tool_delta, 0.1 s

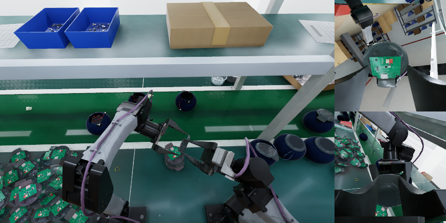R 58 476 242, -91 -27 33, 42 -43 80, 38. L 46 521 278, 89 40 -23, 41 -45 79, 76. Camera 799, 0 77 63, 100 0 0

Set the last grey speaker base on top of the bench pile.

R500500500500500500485 L501498502502501499501
